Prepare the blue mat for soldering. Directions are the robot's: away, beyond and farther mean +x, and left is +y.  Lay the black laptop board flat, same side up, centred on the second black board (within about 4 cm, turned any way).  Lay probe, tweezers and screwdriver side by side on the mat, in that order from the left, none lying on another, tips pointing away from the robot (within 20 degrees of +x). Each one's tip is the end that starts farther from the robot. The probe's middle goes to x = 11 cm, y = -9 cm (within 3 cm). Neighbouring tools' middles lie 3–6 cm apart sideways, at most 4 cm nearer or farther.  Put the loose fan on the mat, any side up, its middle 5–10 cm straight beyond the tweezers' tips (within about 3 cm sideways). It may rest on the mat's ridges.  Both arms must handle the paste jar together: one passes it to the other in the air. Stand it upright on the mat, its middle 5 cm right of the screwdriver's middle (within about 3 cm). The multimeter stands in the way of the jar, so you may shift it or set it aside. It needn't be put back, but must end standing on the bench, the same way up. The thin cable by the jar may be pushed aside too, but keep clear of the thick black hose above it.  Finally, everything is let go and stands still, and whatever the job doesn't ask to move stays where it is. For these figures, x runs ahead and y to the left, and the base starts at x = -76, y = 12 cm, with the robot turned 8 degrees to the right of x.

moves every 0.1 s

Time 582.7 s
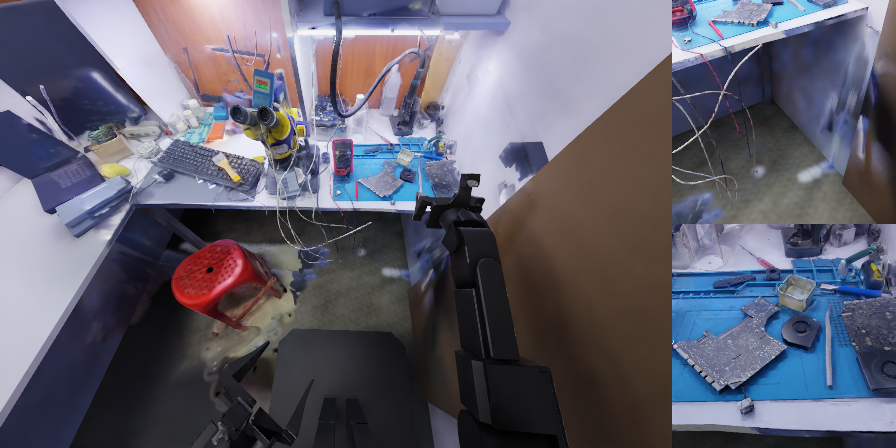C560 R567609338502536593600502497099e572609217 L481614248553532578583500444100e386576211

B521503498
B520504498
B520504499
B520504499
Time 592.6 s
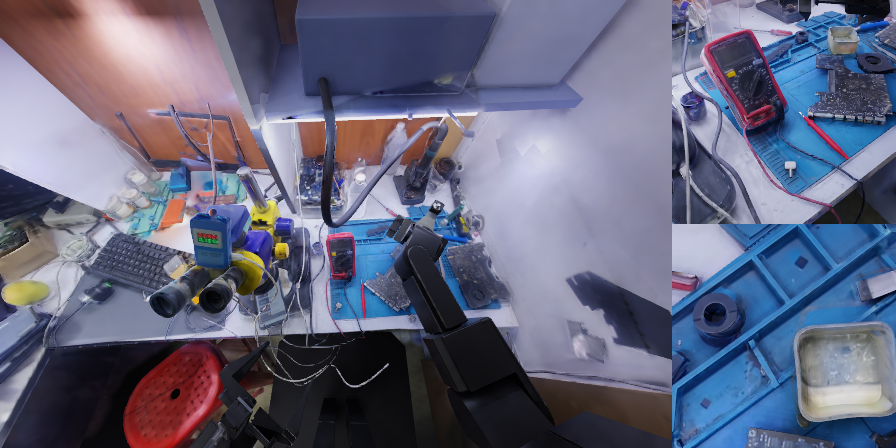C559 R555644325525584548583506445099e568607234 L477613248553532579583500444100e383575210

R480521480487509504500e494498516
R483517482489508502500e494498514
R484513486492506502500e495498512
R487509490495505501500e495499509
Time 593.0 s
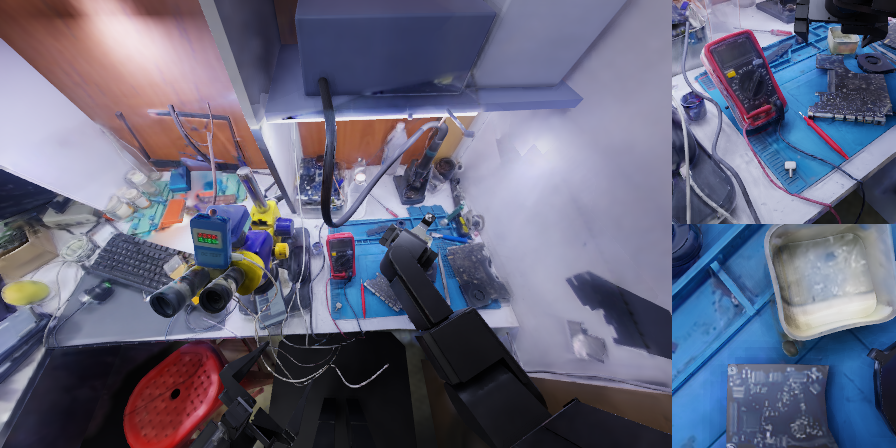C559 R551650317528590533575501434099e568607238 L477613248553532579583500444100e383575210

R490505494496502501500e496499506
R492502499e497499504
R495499502
R495499502
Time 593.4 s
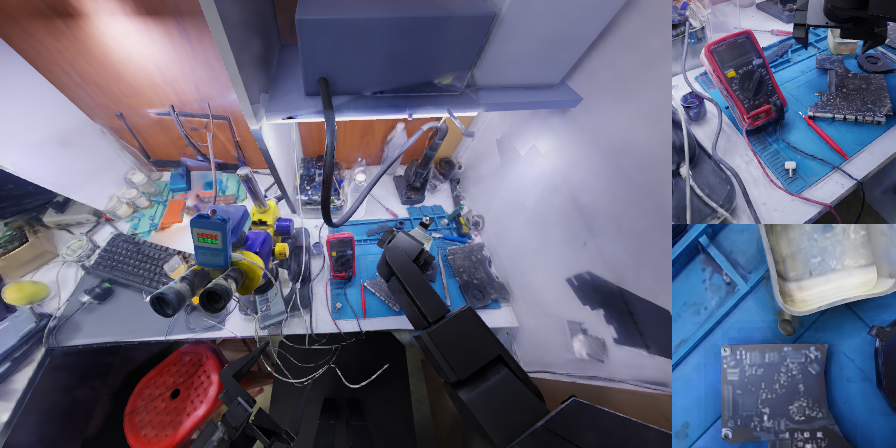C559 R549651316527592529574499433099e567607239 L477613248553532579583500444100e383575210

R495499502
R495499502
R495499502
R496499501
R498499501
hold
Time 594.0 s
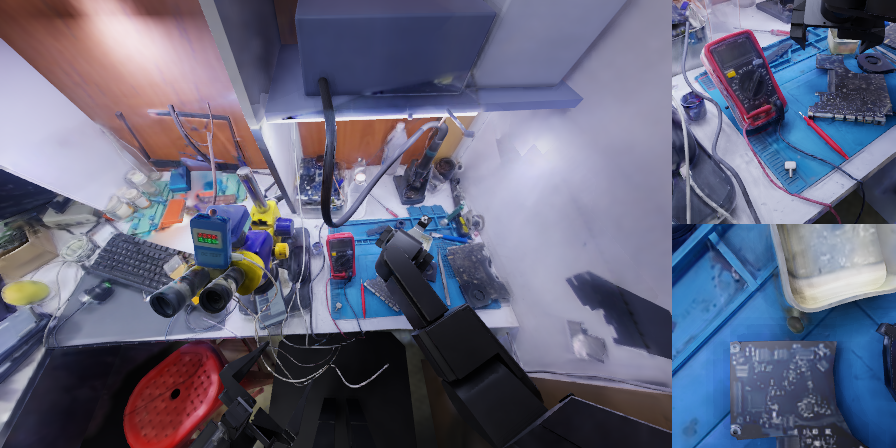C559 R548651316527592530575500433099e567607240 L477613248553532579583500444100e383575210

hold
hold
R507506508500501500472
R514512517500502500472
R514515514500504500485
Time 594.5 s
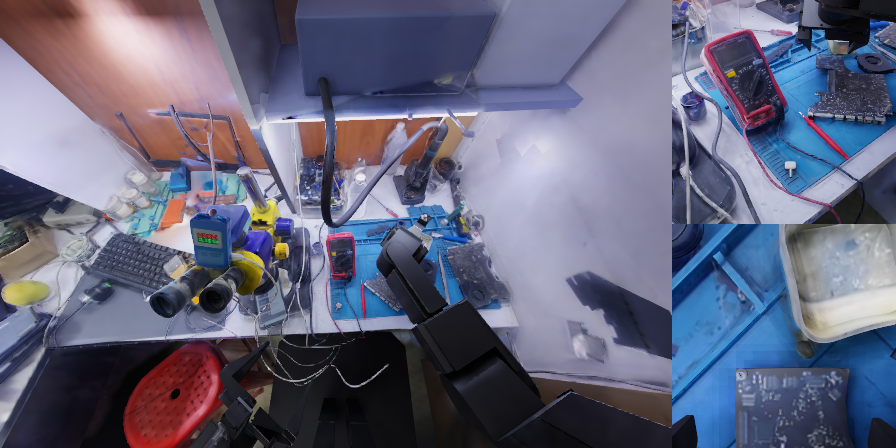C559 R551654320527591531574500433070e566606241 L477613248553532579583500444100e383575210

R511515507500504500500
R502516497498502501500
R501514494
R502511493
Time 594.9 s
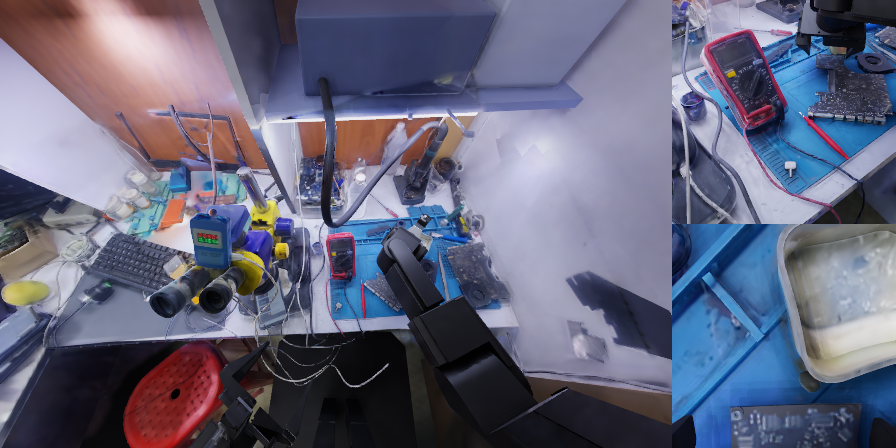C559 R552658322528591531573500432070e564607242 L477613248553532579583500444100e383575210

R501510493
R501509492
R500509491
R502507492
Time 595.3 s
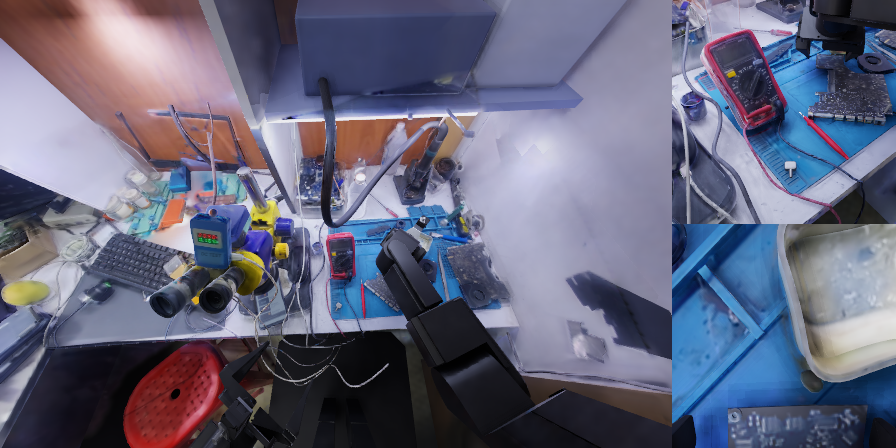C559 R551660322528591531573500432070e563607241 L477613248553532579583500444100e383575210

R502505493
R502504493499501501460
R502504494499501501460
R502503494499501501460
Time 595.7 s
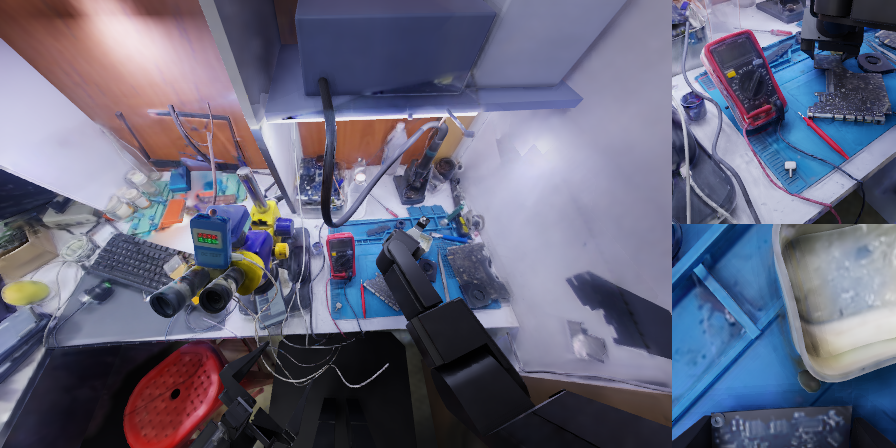C559 R551660321528591531573500432055e563607241 L477613248553532579583500444100e383575210

R501503494499501501460
R501503494499501501460
R501503495499500500460
R501493496
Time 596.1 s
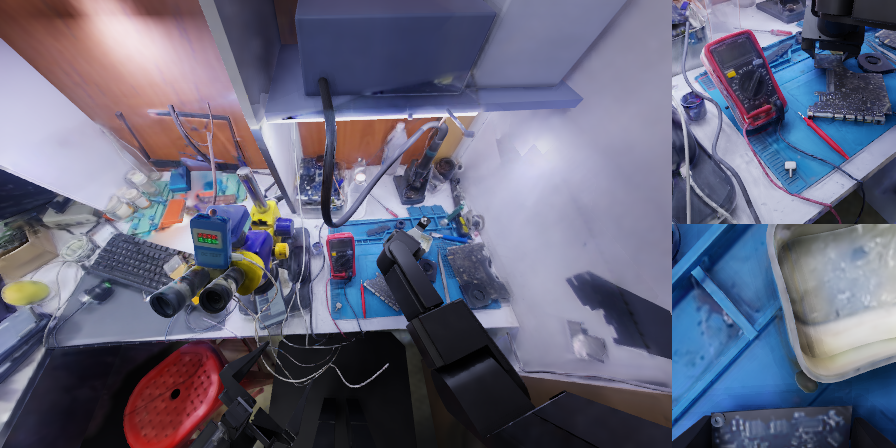C559 R551660321527591530572501431055e563607241 L477613248553532579583500444100e383575210

R501482496
R501464501
R505448509504498498490
R506447515506498498490
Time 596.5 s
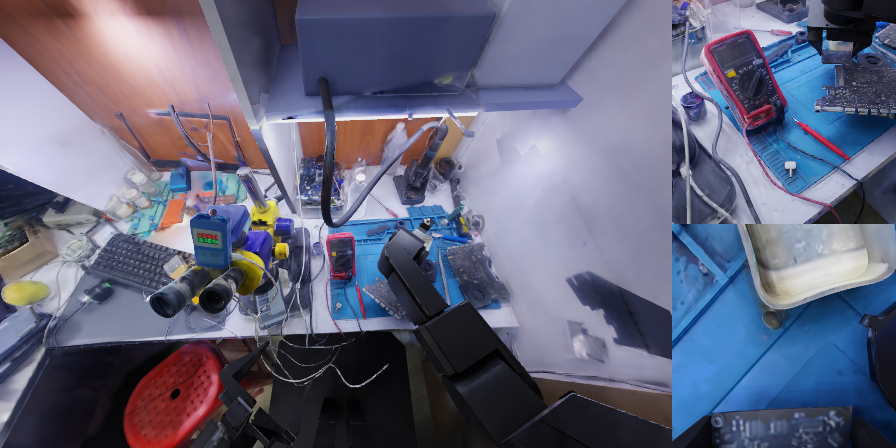C559 R551651315527594523572497430055e567606241 L477613248553532579583500444100e383575210

R505452520507498498490
R501469516506498499490
R502482513505498498490e502498504
R503490509503499499490e500499501
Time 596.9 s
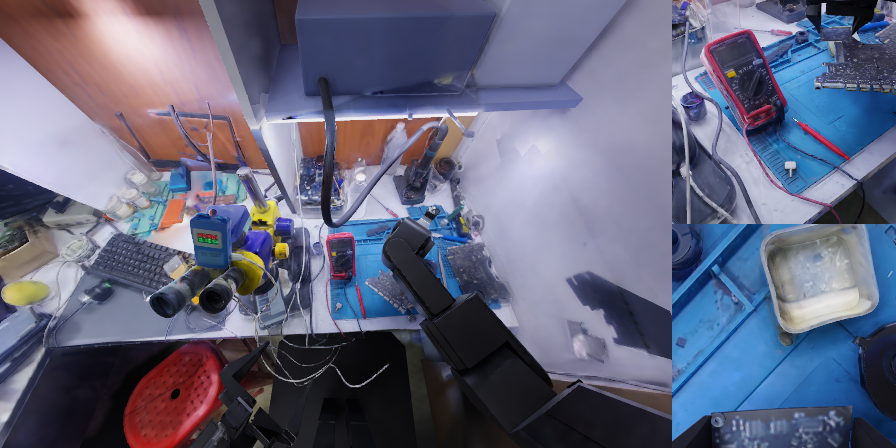C559 R551643318528592527573498431055e571605245 L477613248553532579583500444100e383575210

R504491508503500499490
R501492506
R501492507
R501492506
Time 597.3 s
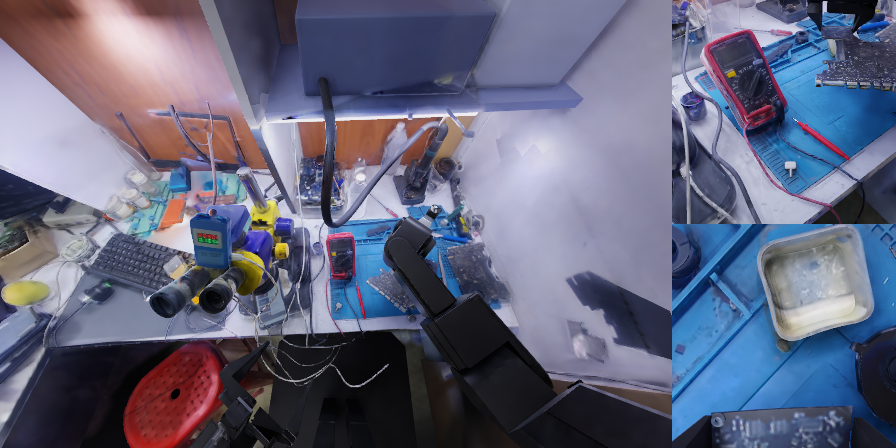C559 R552643318528592527573498431055e571605245 L477613248553532579583500444100e383575210

R501494504
R501495504
R500496504
R500497503
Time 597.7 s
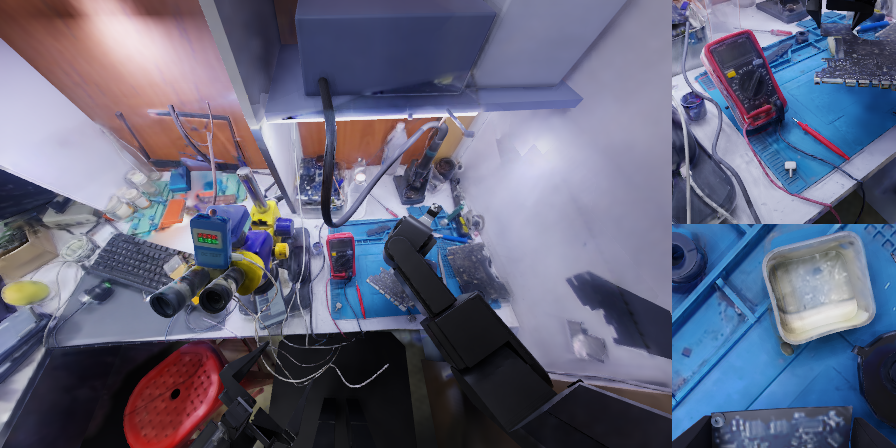C559 R552642319528592528573499431055e571605245 L477613248553532579583500444100e383575210

R500498502
hold
hold
R500500500e500500499
R502499502e500500499
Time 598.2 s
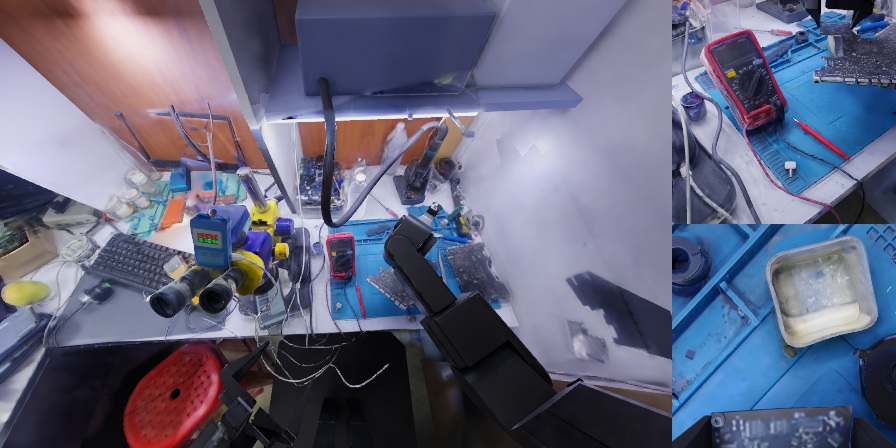C559 R551642319528592529573499432055e571604245 L477613248553532579583500444100e383575210

R505499504500498500490e500500498
R510500507499497499490e501500497
R513500508499497500490e501500496
R515501509498496500490e501500495
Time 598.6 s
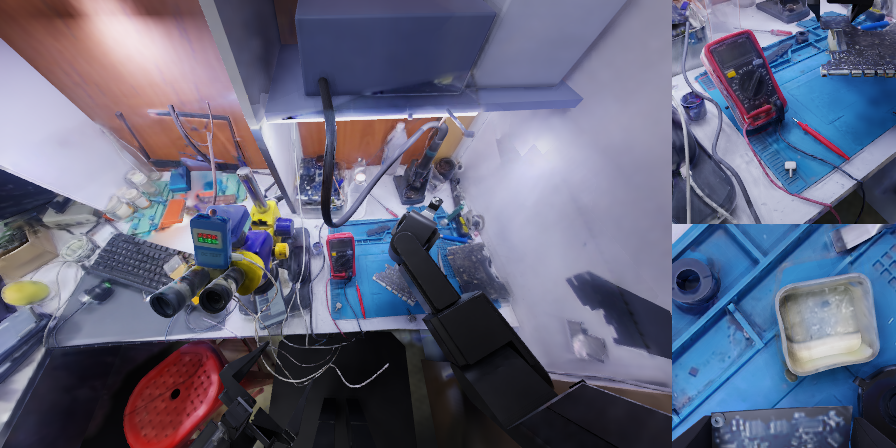C559 R554641323527591531578498438055e572605245 L477613248553532579583500444100e383575210

R517503508497495500490e502501494
R520504508497494499490e501501493
R522505508497493499490e501501492
R524505507497493500490e501501492
